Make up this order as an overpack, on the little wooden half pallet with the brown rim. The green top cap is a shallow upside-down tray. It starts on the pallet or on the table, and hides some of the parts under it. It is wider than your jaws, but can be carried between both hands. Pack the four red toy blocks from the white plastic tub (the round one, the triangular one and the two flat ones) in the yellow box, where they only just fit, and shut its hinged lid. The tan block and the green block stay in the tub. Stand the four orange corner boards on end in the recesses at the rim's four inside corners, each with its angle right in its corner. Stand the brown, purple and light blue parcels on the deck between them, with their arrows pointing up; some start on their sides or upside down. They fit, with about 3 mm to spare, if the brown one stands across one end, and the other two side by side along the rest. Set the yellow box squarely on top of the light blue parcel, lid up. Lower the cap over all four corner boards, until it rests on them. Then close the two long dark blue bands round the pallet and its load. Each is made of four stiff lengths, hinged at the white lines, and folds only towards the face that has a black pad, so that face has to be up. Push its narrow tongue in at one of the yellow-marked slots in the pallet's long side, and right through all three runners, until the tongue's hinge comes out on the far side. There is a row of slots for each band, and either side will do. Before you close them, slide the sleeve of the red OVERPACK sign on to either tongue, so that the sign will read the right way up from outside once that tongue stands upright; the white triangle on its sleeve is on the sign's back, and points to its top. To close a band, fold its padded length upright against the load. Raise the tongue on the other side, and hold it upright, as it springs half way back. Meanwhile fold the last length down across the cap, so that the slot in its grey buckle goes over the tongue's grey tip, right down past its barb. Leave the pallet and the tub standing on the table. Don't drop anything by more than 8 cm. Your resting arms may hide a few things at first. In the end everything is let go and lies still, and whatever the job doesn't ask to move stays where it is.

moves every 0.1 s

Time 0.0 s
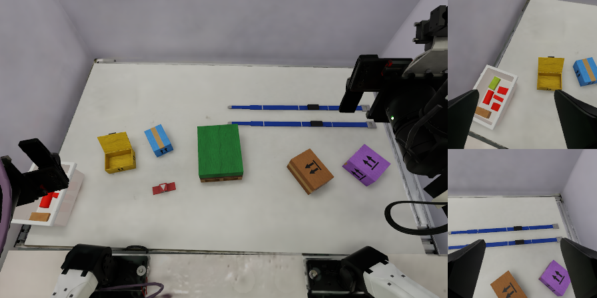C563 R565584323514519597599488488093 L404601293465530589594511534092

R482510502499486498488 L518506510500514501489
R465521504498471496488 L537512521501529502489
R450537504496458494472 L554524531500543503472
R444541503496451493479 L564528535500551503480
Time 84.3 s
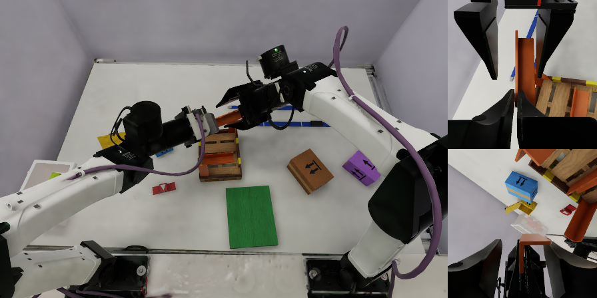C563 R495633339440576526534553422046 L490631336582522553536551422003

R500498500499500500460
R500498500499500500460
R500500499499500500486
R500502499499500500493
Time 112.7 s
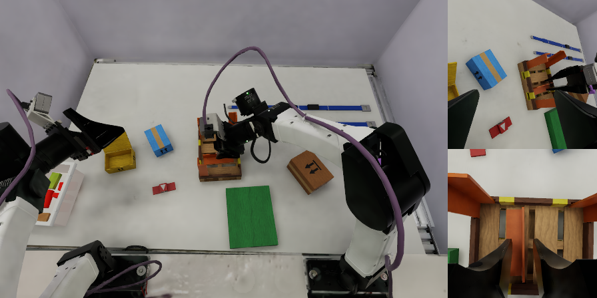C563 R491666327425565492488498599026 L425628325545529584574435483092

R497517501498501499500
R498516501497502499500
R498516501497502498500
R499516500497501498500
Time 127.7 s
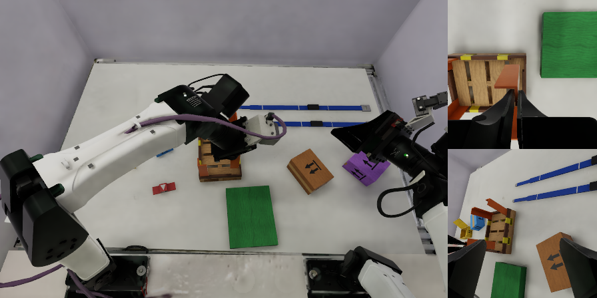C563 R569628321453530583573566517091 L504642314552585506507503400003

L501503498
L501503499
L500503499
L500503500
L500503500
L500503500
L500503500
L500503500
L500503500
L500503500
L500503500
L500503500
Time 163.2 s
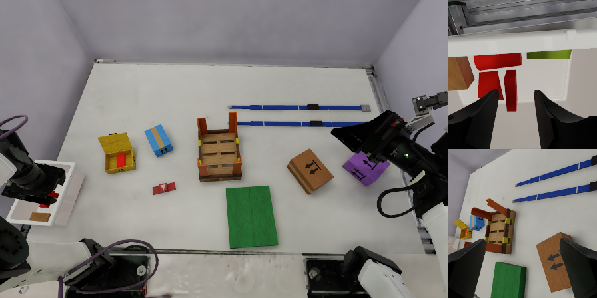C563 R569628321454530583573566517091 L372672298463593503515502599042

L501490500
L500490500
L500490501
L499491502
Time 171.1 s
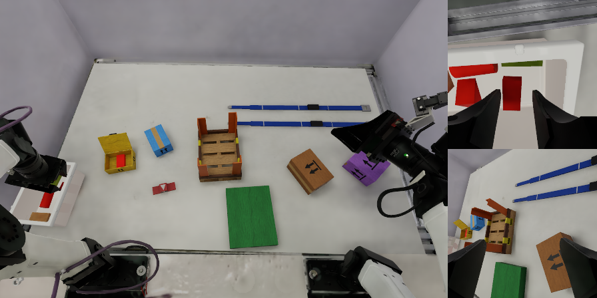C563 R569628321454530583573566517091 L371672306461592506515500599038

L503511491
L502508493
L500504496
L498501499
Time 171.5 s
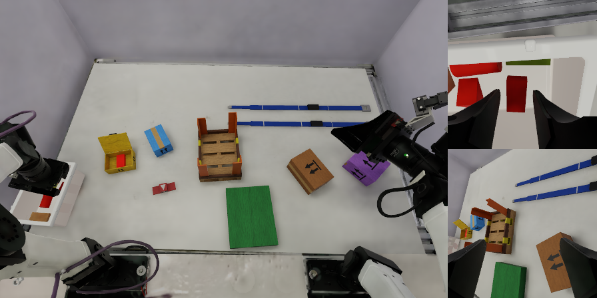C563 R569628321454530583573566517091 L372674304461592505514501599039

L499501499
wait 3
L500502500
L499503501500501500500
L498506501
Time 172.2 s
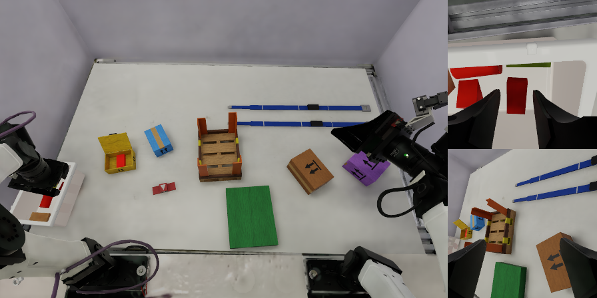C563 R569628321454530583573566517091 L371674304461592505514501599039

L498508501
L498509500
L499509500
L499506500
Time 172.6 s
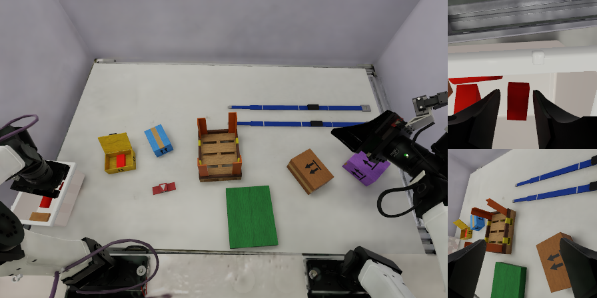C563 R569628321454530583573566517091 L371677304461592504513501599039

L499503501
hold
hold
hold
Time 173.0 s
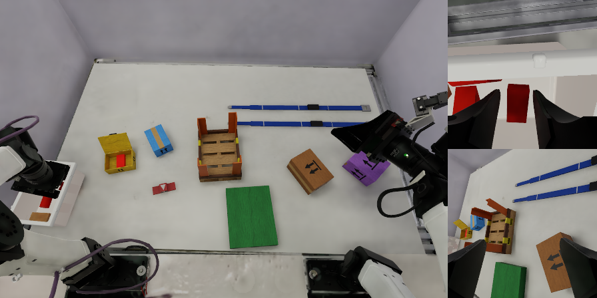C563 R569628321454530583573566517091 L371677304460592505513500599039

hold
hold
L501500501499500499479
L501500501500500499479
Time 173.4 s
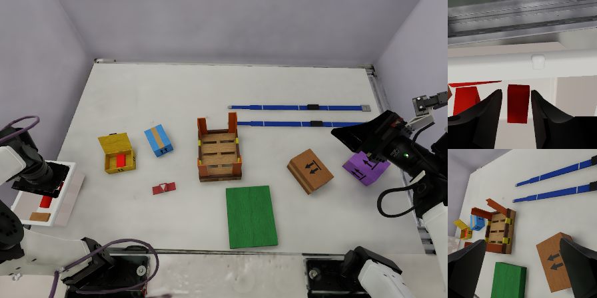C563 R569628321454530583573566517091 L370678304461592505514501599029

L501499501500500500484
L500499501500500500493
L500499501500500500493
L500499501500500500493
L501492500499500499490
L502485499
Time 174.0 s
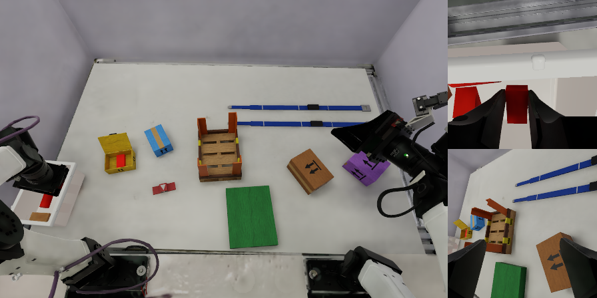C563 R569628321454530583573566517091 L371678304461592504514502599025

L504471497498500498504
L504457496498500498500
L503444498
L503437498502501499490
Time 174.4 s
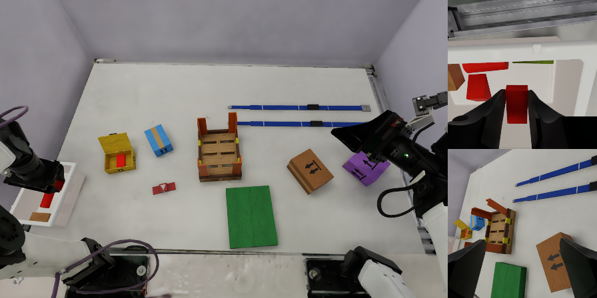C563 R569628321454530583573566517091 L371668303463593502514504599025

L509437504504506499490
L515439509505511498504
L529452525508527500500
L540462540510541502500
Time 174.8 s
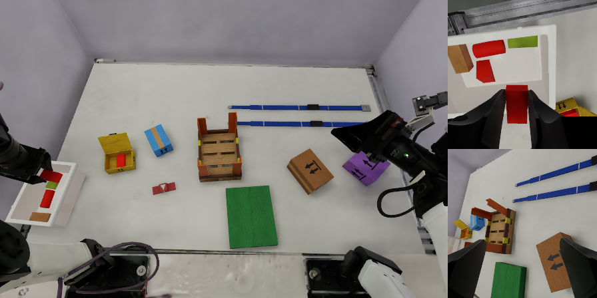C563 R569628321454530583573566517091 L374653307463592510525500597025

L553475547510551503490
L556481547510554504490
L553490548510554505504
L553498548510555505500
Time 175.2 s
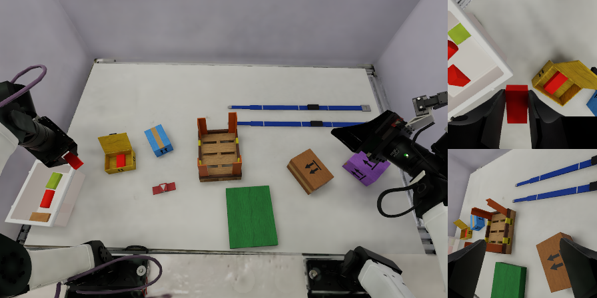C563 R569628321454530583573566517091 L390649320472591532570496572025

L548507545509552507500
L544513544508549509490
L537520538507540508490
L532524533507531506504
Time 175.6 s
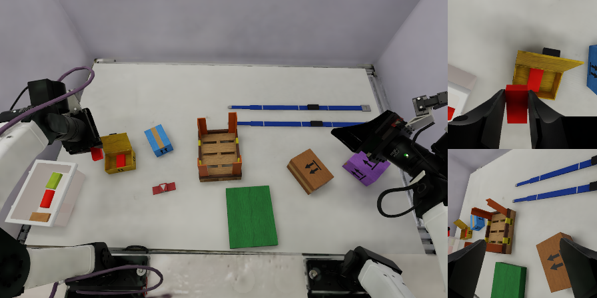C563 R569628321454530583573566517091 L403654330484588545594500534025

L524528521505519503500
L517530512503511500500
L511520509503506499490
L508510508504504499490
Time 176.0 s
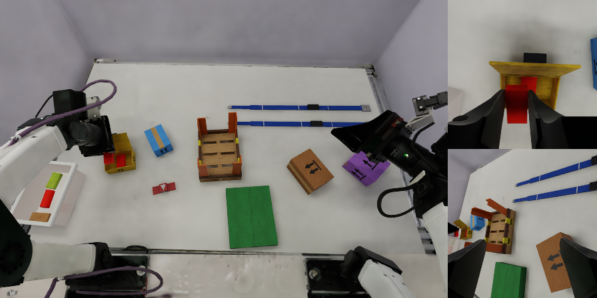C563 R569628321454530583573566517091 L407664331487588545597502525025

L507500509505503499504
L507497509505503499500
L507497507504503499500
L507498506504503499490
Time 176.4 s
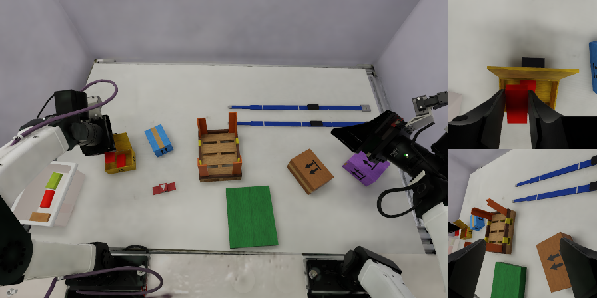C563 R569628321454530583573566517091 L407664332487588546597502524025

L507498505503503499490
L505498503502502499504
L502497502
L501497501
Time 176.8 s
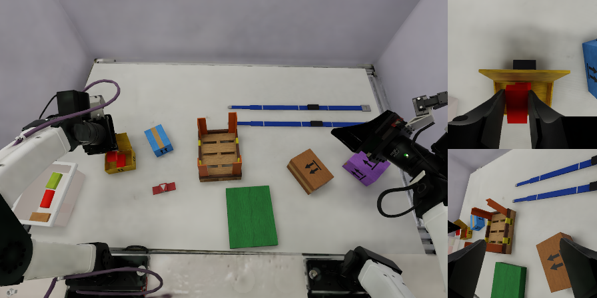C563 R569628321454530583573566517091 L409664333489587548598501522025

L500498500501500500490
L500498500
L500498500501500500504
L500498499
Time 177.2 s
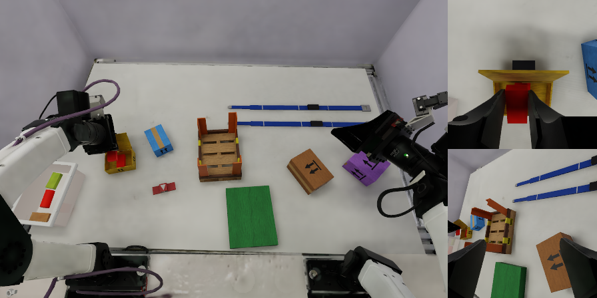C563 R569628321454530583573566517091 L409664333489587548598501522025

hold
L499499499500500500490
hold
L499501500500500500504
